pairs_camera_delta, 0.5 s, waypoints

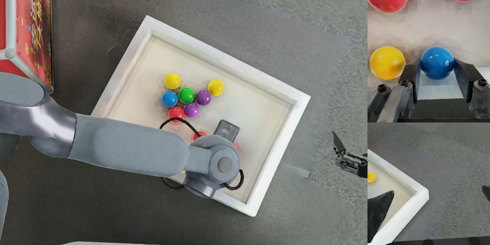R 340 6 963, -18 -67 72, 97 -23 4, 101. L 48 122 1138, 0 18 98, 89 44 -8, 38. Camera 1188, 0 -19 -98

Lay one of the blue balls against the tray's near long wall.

L: position x=+1 y=+2 z=+1 rotation rx=+0.0 ry=+0.1 rz=-0.1 grip=-5
